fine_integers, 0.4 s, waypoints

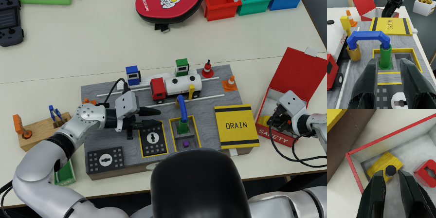R 283 -313 53, 54 34 -77, 53 -85 0, 17. L 289 22 152, 1 -96 -28, -100 -1 0, 24. Camera -55 55 849, 46 -7 -88, -14 -99 0
28339,-31312,5337,-26830,-7763,-9691,1713,28895,2204,15224,14243,-14041,10711,2354

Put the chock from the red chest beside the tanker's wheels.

28668,-31070,5336,-26831,-7762,-9690,1684,28911,2213,15210,14243,-14044,10705,2411
